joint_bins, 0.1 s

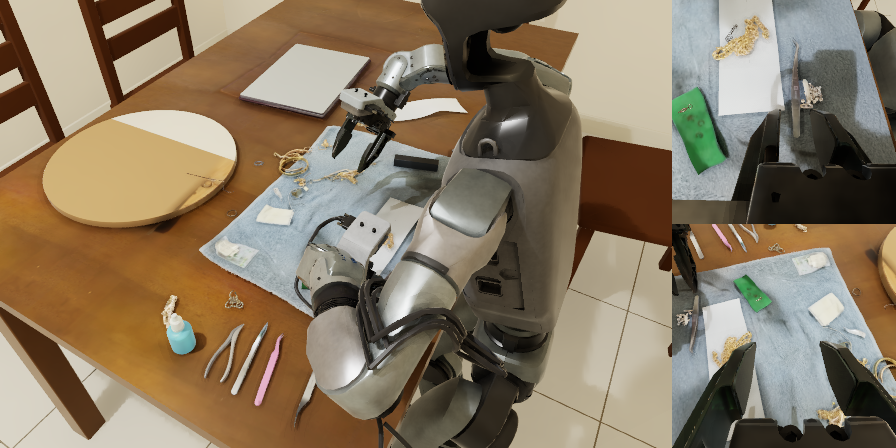R joints -38 -65 18 -21 38 40 55, 265 -97 118, 19 71 -67, 96 -27 -1, 53. L joints -20 74 -34 -42 -23 29 -48, 135 67 42, -10 -66 -74, -99 13 1, 25. Camera -87 554 661, 37 -63 -68, -87 -50 0

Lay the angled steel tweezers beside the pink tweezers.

128 128 128 128 128 128 128 167 132 125 125 131 133 125 131 77
